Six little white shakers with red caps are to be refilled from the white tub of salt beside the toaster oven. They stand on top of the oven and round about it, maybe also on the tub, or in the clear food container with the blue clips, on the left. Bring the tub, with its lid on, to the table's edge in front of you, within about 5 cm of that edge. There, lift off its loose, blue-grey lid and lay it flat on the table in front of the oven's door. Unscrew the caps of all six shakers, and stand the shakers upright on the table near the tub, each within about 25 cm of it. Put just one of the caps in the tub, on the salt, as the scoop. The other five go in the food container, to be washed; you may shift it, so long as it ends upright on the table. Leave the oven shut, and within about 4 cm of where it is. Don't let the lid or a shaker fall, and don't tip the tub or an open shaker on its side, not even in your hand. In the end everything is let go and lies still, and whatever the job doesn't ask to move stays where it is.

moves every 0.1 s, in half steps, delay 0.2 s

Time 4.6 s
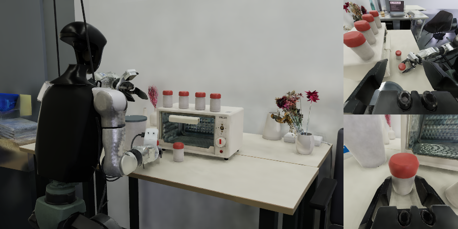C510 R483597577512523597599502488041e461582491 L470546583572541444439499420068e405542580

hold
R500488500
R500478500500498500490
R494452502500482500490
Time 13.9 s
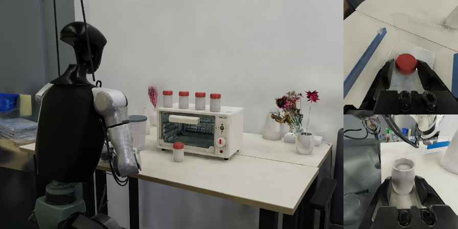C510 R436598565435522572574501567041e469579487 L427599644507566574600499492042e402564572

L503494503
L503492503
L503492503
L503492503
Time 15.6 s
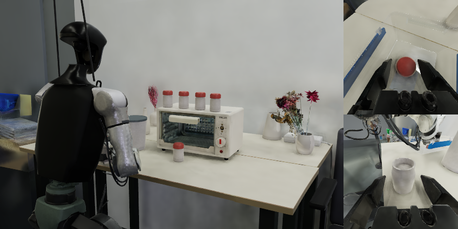C510 R435598564434522572574502567071e469579487 L427599644507565576600500491051e402564572

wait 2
R505496496 L501490496
R510494491 L500478492
R519476481 L503452482499504498500
R529462472 L506432473499510496500
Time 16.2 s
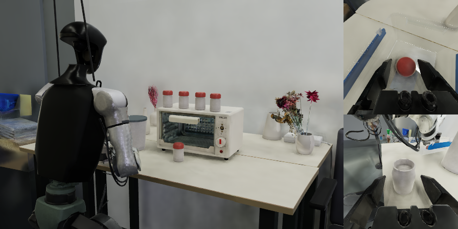C510 R436597563434522572574501567071e470579485 L427598644507565576600501490051e401564572

R547446469499510503500 L524410457500528494500
R564438470501520504500 L539400442501544491500
R596454479501544504500 L555400428503566489506
R622472489503564501500 L565404419503582489506
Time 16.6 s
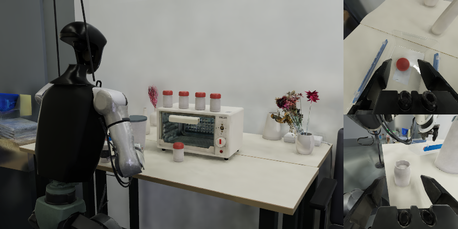C510 R443591558437523574577501564071e471576479 L430583639518564575597498478051e397563572

R647494496503582501496 L571410411502590487508
R661504498504592499500 L575416405502592487500
R666512497504596499500 L577424405502592485505
R669520492499598498500 L574432406500590485500
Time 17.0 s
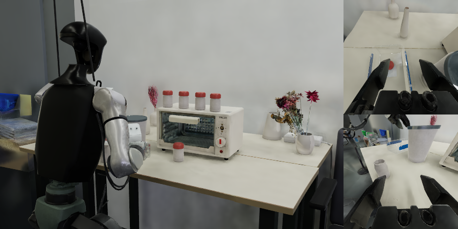C510 R461589556468522592595502532069e468573470 L438568627551559562580495440059e390558575

R659524486499590498500 L572438407500590485500
R648526484497584497500 L568442410502590485500
R613522486495562497500 L563454413502588485500
R580514488495544497500 L559460415502586485500
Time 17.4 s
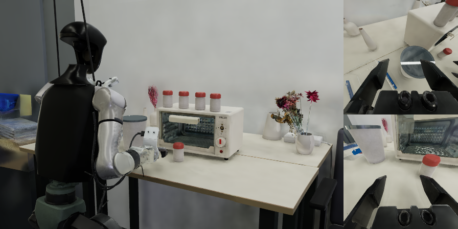C510 R491592555528521594596503471068e460575471 L452554609583553520528492404062e386547578

R543512489496524499500 L556470418504586484500
R521508493497512499500 L554476418504586484500
R509504495 L548484426504578486500
R506502498 L543484434505570488500
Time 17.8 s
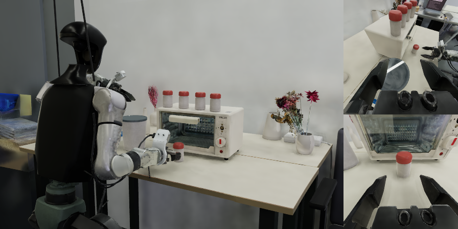C510 R500594554544522587589502454068e459577475 L463548593585545473473494404062e392542580

R506500498 L528488456503550491500
R506500498 L518490471502534493500
L507492489500514494500
L505490496498506494500
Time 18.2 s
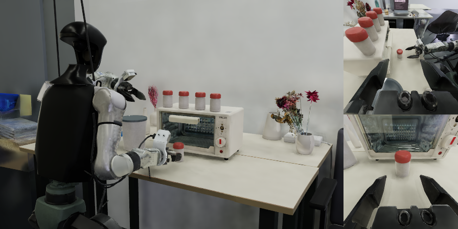C510 R501594554545522586588501453068e458578475 L469547583573543446442498419062e401541581

L501488504
L501490504
L503488503
L503488501
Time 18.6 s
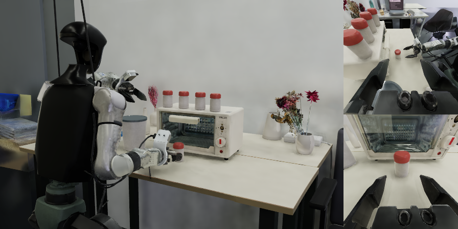C510 R501594553545522586588501453068e459578475 L469547582571543444439498421062e403541581

L503488501
L503490501
L500494500
hold
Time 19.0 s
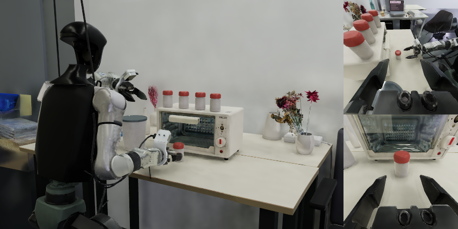C510 R501594553545522586588501453068e459578475 L469546583572541445440499420062e403540581

hold
hold
hold
hold
